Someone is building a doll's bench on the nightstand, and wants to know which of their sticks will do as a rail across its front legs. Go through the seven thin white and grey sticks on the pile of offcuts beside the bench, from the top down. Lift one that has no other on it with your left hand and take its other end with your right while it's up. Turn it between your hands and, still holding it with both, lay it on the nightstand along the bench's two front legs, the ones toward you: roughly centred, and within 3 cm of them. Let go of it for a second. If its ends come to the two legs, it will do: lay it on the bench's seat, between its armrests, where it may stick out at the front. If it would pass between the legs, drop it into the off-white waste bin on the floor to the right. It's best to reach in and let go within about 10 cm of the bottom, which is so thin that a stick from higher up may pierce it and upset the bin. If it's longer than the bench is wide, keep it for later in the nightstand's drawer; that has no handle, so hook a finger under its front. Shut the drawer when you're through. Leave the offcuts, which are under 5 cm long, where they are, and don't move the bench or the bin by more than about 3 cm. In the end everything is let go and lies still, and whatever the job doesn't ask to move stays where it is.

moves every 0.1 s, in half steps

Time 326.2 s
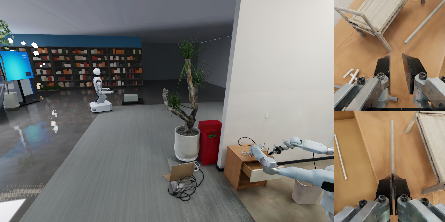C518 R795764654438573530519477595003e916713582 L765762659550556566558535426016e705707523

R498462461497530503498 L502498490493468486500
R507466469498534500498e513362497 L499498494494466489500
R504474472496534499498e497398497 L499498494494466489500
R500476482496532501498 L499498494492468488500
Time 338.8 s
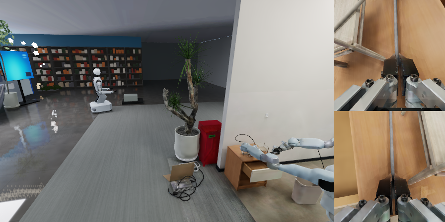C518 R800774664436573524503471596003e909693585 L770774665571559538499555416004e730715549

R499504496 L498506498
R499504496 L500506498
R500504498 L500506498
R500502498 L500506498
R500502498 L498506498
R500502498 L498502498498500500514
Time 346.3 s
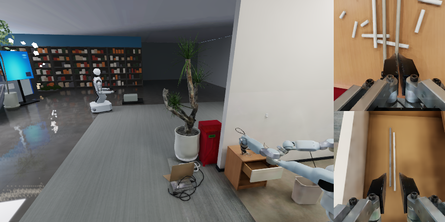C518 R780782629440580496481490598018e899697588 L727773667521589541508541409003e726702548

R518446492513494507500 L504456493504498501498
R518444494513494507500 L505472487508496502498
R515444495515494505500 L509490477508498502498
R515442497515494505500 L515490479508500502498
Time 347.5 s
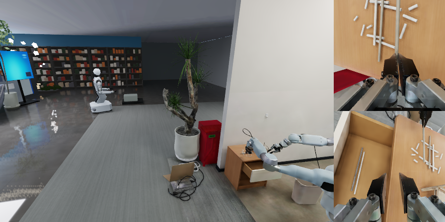C518 R778750640429569514473455585018e909688584 L730763656511580559517556419003e705699523

R468498536507498504500 L533492468512496503498
R470504534507500504500 L537494469512496503498
R470514524 L545496471514494503498
R473520519502498502500 L548498469514494503498
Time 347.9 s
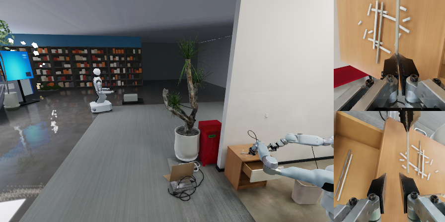C518 R772751646427566516473450582018e903689586 L736761651505574567521564426003e701701516

R479522514 L556502469514494503498
R483522513502500500500 L555500471514494503498
R485520511 L551502474510496502498
R486520507 L537500479508498502498e496520491
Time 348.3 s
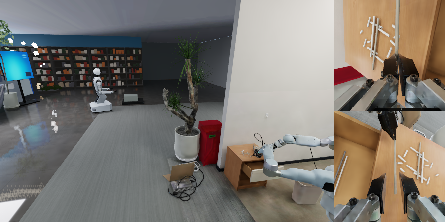C518 R768754648426566516472449582018e899691587 L744761647501569572523570433003e699703513

R495514505 L519500488e497516493
R500508502e500514500 L508500493
R502504500e504512501
hold
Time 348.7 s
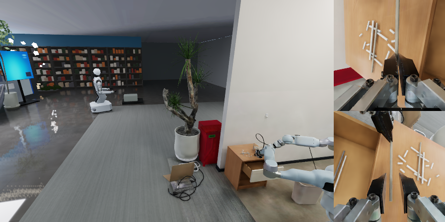C518 R767755648426566516472449581018e898693588 L747761645501568573523571434003e699705512

R502504502
R502506500
R502504500
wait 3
R496520507
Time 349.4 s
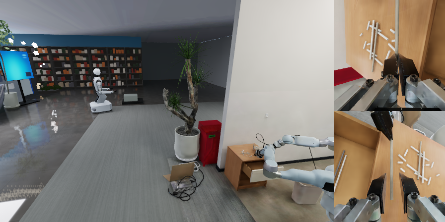C518 R767756649426566516472449582018e897694588 L747761645500568574523572434003e699705512

R493538515
R495540515
R497530514
R498514510
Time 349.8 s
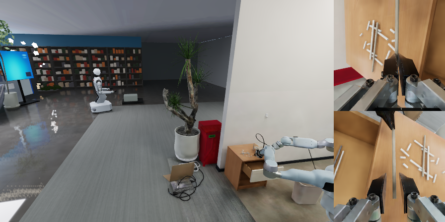C518 R766762651427566516472450582018e895697589 L747761645500568574523572434003e699705512

R497506503
R498500502502500500482
R498500502502500500482
R498500500502500500490
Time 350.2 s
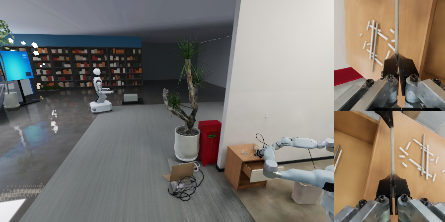C518 R766762652426566517473449582003e894697589 L747761645500568574523572434003e699705512

hold
hold
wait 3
R511504498495504503498 L512502503498504502498
R523506497493508505498 L523502505493508505498
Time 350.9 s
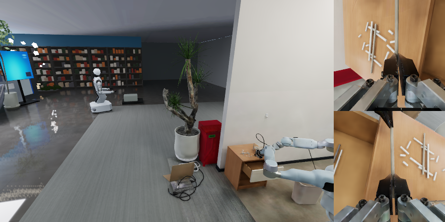C518 R768763652426565517475450583003e897698588 L748762645501569572521571432003e700704513

R535506499490512508498 L534500512490512506498
R539506500488514508498 L538498514490512508498
R552510497483518511498 L552502515485518511498
R562512495481522514498e572540479 L563502520483522513498
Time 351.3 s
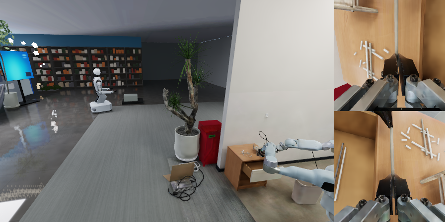C518 R778766651424562520488457590003e907701586 L758763647505576565508565424003e704701522

R540506496488512510498e548532486 L540500515488514508498
R536506496488512510498 L538500514488514510498e531470544
R550510497483520513498 L553502518483518513498
R540506496488514510498 L542500515490512508498
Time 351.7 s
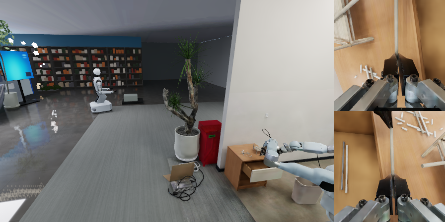C518 R788768651423559522502466594003e917707582 L768764650506582556495557418003e712695533

R526508512492508507498 L529506527493510505498
R533512528490510508498 L535512545490512506498
R529510527492510507498 L532508540492508507498
R511506533 L514508540
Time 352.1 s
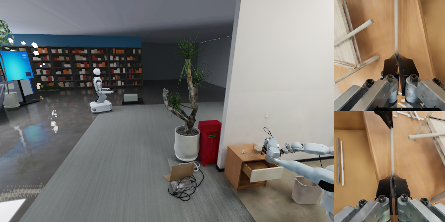C518 R794771656422558524509471595003e920709581 L774766656507586551487551415003e720694542

R504506540 L504508546
R504508540e476518509 L507512544
R500512527e482520506 L502518529
R497516514 L498520518
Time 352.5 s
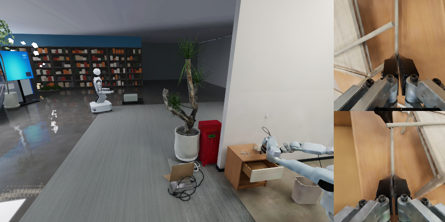C518 R795774663422558525509471595003e917711582 L775769663507586551487551415003e724696546

R497510505500498492498 L498522510500500490498
R498502502499498484498 L497520505502500482498
R497502497499498485498 L496516499499498485498
R497502495499500487498 L498514498499500487498
